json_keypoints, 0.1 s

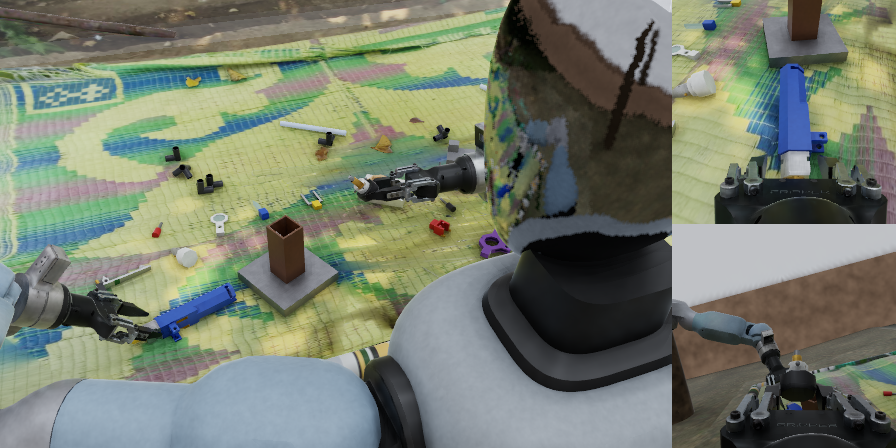R 554 -58 200, 4 100 2, 97 -3 -25, 36. L 529 348 34, 20 -67 -72, -96 -29 0, 54. Camera -243 272 883, 71 -24 -66, -32 -95 0
{"right": {"points": [549.9, -178.3, 196.9, 527.3, -57.6, 206.5, 581.3, -59.3, 192.6]}, "left": {"points": [504.8, 427.6, 120.1, 493.6, 337.0, 33.9, 564.4, 358.5, 33.9]}}

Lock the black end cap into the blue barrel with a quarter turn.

{"right": {"points": [549.7, -178.3, 196.6, 544.4, -58.1, 201.7, 563.8, -58.7, 196.7]}, "left": {"points": [505.2, 422.4, 116.3, 493.9, 331.7, 30.4, 564.3, 352.8, 30.3]}}
